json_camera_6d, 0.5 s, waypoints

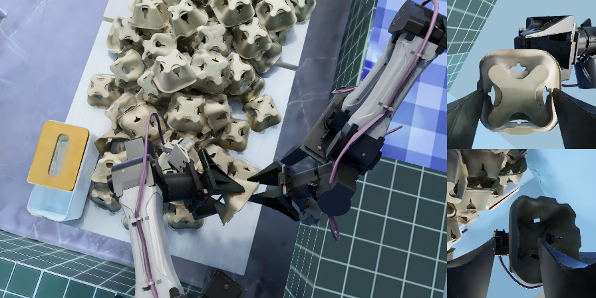R 68 91 735, -82 34 45, -9 71 -70, 48. L 13 102 710, 85 -3 52, 40 -60 -69, 78. Camera 919, 0 -17 -99
{"right": {"position": [0.068, 0.091, 0.735], "rotation": [0.560, 0.617, 0.553, -0.092, 0.710, -0.698], "gripper": 0.048}, "left": {"position": [0.013, 0.102, 0.710], "rotation": [-0.331, -0.798, 0.503, 0.400, -0.601, -0.692], "gripper": 0.078}}

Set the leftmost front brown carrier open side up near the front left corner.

{"right": {"position": [0.054, 0.094, 0.739], "rotation": [0.574, 0.602, 0.555, -0.089, 0.720, -0.688], "gripper": 0.048}, "left": {"position": [0.013, 0.103, 0.710], "rotation": [-0.332, -0.796, 0.506, 0.399, -0.605, -0.689], "gripper": 0.038}}
